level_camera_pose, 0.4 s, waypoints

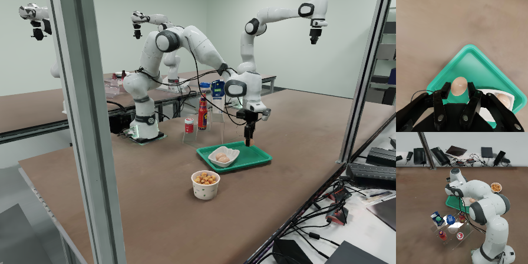R 273 536 1252, 2 100 -1, -40 0 -92, 46. Camera 614, 0 36 93, 100 -1 0
R568634563502600499460500408046

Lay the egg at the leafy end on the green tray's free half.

R571644564500600500460500408007
